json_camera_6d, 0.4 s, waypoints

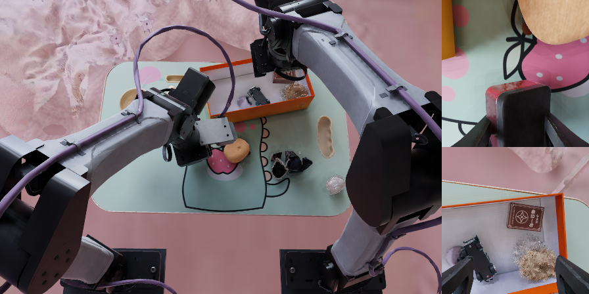R 128 -185 676, 13 -6 99, 98 -15 -14, 64. L -54 4 712, 17 25 95, 28 92 -29, 36. Camera 714, 0 -30 -95
{"right": {"position": [0.128, -0.185, 0.676], "rotation": [-0.153, -0.987, -0.039, 0.979, -0.147, -0.139], "gripper": 0.064}, "left": {"position": [-0.054, 0.004, 0.712], "rotation": [0.945, -0.316, -0.082, 0.281, 0.916, -0.285], "gripper": 0.036}}

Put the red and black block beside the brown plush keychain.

{"right": {"position": [0.129, -0.193, 0.695], "rotation": [-0.113, -0.991, -0.067, 0.981, -0.101, -0.163], "gripper": 0.065}, "left": {"position": [-0.055, 0.007, 0.718], "rotation": [0.950, -0.301, -0.083, 0.267, 0.920, -0.289], "gripper": 0.031}}
